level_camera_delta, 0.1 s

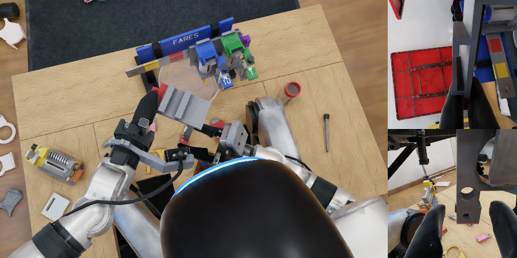R -12 586 119, -94 3 34, 34 21 92, 42. L -73 504 171, 34 18 92, -14 98 -14, 4. Camera 942, 0 97 22, 100 0 0

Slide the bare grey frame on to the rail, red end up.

R496499495499498501501 L500500500500500500496
